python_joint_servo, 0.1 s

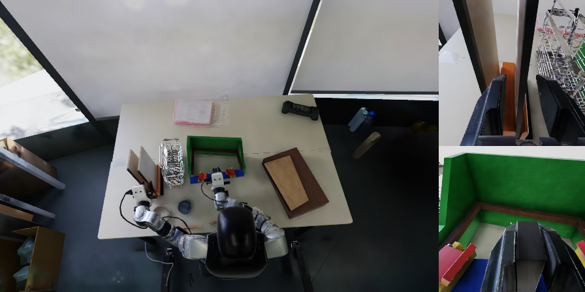R joints -41 1 49 -4 37 28 -64, 351 66 142, 98 11 -15, 11 -99 3, 16. L joints -22 26 59 -18 20 60 -67, 291 375 157, 96 8 -27, 10 -99 8, 29. Camera -99 42 1175, 49 0 -87, -3 -100 -2
right.servo_j([-0.719, 0.021, 0.848, -0.076, 0.642, 0.482, -1.113])
right.gripper.move(0.016)
left.servo_j([-0.388, 0.453, 1.022, -0.320, 0.345, 1.044, -1.177])
left.gripper.move(0.029)

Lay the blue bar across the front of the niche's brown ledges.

right.servo_j([-0.714, 0.013, 0.837, -0.065, 0.637, 0.478, -1.125])
right.gripper.move(0.000)
left.servo_j([-0.297, 0.459, 1.080, -0.457, 0.331, 1.130, -1.263])
left.gripper.move(0.030)
